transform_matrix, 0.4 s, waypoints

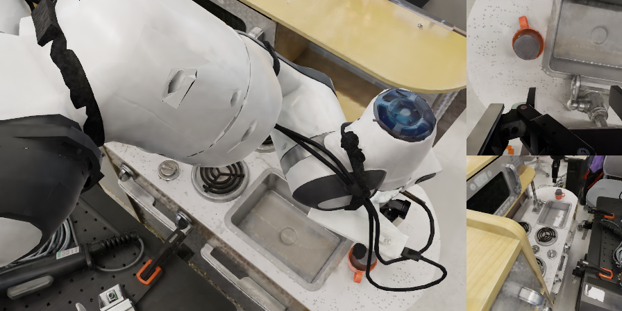R 608 -317 183, 10 -1 -99, -24 97 -3, 77. Camera 239 -364 913, 37 34 -87, 68 -74 0
matrix: -0.967 -0.235 0.102 0.608 -0.238 0.971 -0.009 -0.317 -0.097 -0.033 -0.995 0.183; gripper: 0.077

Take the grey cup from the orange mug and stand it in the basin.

matrix: -0.951 -0.308 0.010 0.606 -0.308 0.951 0.008 -0.375 -0.012 0.005 -1.000 0.120; gripper: 0.084
